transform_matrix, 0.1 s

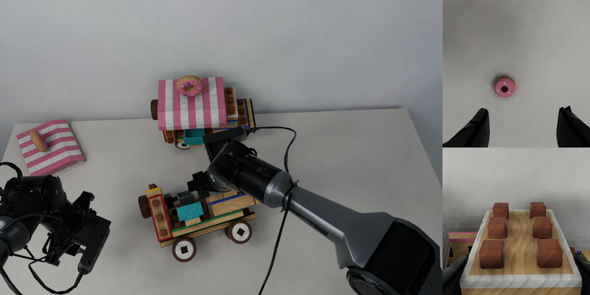R 351 4 126, 33 8 -94, 25 -97 0, 63. L 246 293 105, 1 1 -100, -94 33 0, 44. Camera 14 15 800, 54 -3 -84, -5 -100 0
right matrix: 0.913 0.247 0.326 0.351 0.233 -0.969 0.084 0.004 0.336 -0.001 -0.942 0.126; gripper: 0.063
left matrix: -0.332 -0.943 0.008 0.246 -0.943 0.332 0.007 0.293 -0.009 -0.005 -1.000 0.105; gripper: 0.044

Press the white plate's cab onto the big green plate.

right gripper: 0.022
left matrix: -0.307 -0.952 0.015 0.260 -0.952 0.307 -0.001 0.299 -0.004 -0.015 -1.000 0.096
